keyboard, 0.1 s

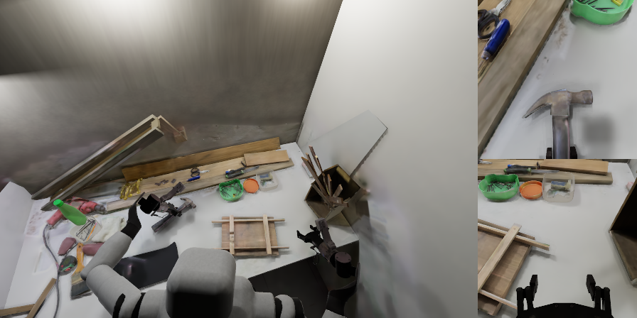R 365 1085 405, -30 57 76, 93 0 36, 71. L -321 1192 554, 30 91 30, 71 0 -71, 27. Camera 1232, 2 79 62, 100 -3 0

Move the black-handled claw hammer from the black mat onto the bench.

L> f2 w1 x27
